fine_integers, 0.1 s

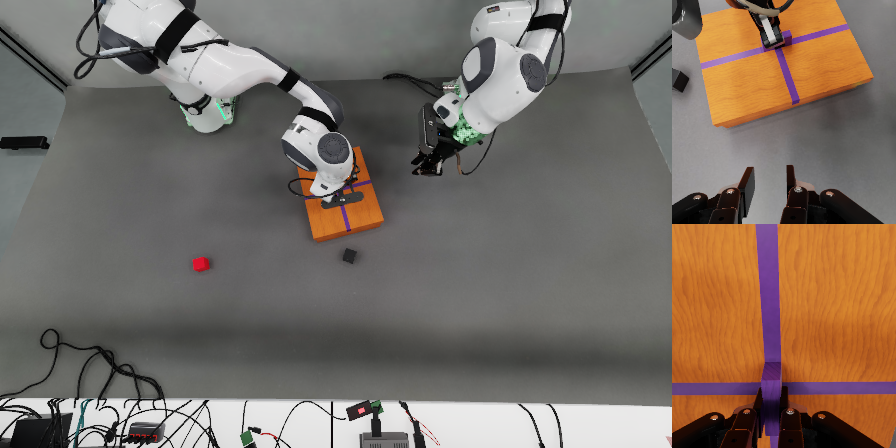R 358 2 81, -23 -1 -97, 23 -97 -4, 15. L 368 236 218, -1 -38 -93, -100 4 0, 31. Camera 800 30 941, -34 -4 -94, 0 100 -4
35782,235,8069,-30808,-3703,3586,1516,36797,23617,21764,19653,-20460,3888,3083

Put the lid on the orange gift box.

36672,1081,6599,-31145,-4069,3531,32,36775,23613,21772,19652,-20470,3881,3045
